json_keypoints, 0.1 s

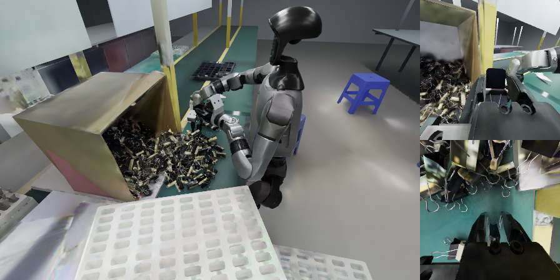R 331 -119 22, 2 31 -95, 99 -11 -1, 26. L 284 -31 204, 82 -57 3, -57 -82 4, 33. Camera 87 655 586, 17 -77 -61, -98 -22 0
{"right": {"points": [328.2, -155.7, 135.7, 307.7, -116.5, 21.8, 353.9, -121.5, 21.2]}, "left": {"points": [185.2, 37.4, 200.2, 268.3, -53.1, 204.9, 298.8, -9.4, 202.8]}}

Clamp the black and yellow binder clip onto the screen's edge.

{"right": {"points": [327.0, -156.5, 136.5, 307.6, -116.1, 23.0, 351.0, -120.9, 22.3]}, "left": {"points": [185.3, 37.4, 200.3, 277.9, -39.4, 204.3, 289.4, -23.1, 203.6]}}
